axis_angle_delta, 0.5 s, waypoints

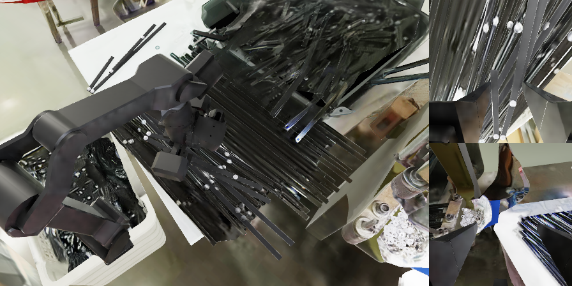R 353 -230 266, 75 2 -66, 2 -100 0, 86. L 235 280 80, 4 -6 -100, -81 -59 0, 42. Camera 96 6 725, 27 35 -90, 79 -61 0

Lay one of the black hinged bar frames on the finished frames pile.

right position: 0.0 0.0 0.0; gripper: 8.6
left position: 0.0 0.3 1.0; rotation: -0.12 -0.85 0.52 0.4; gripper: 5.4
